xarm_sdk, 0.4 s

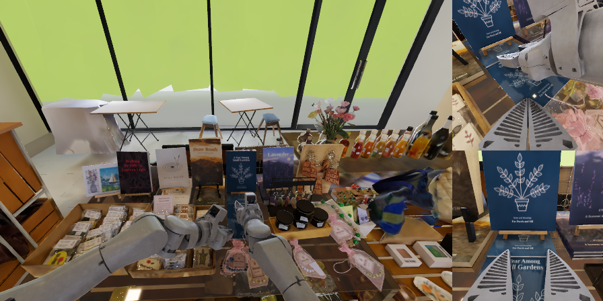R 679 -68 21, 88 2 -47, 2 -100 1, 71. L 523 4 21, 53 -47 -70, -66 -75 0, 0. Base. Camera 48 24 675, 87 0 -50, 0 -100 0
right.set_servo_cartesian([679.5, -67.7, 20.6, 179.0, -62.0, 2.1])
right.set_gripper_position(500)
left.set_servo_cartesian([522.9, 4.3, 21.1, -179.9, -45.3, -41.8])
left.set_gripper_position(0)
base.move(0.0, 0.0, 0.0)

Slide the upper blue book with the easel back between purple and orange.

right.set_servo_cartesian([693.6, -68.1, 20.7, 179.2, -62.0, 2.0])
right.set_gripper_position(503)
left.set_servo_cartesian([521.0, 5.3, 18.4, -180.0, -44.9, -41.7])
base.move(-0.2, -0.1, 0.0)
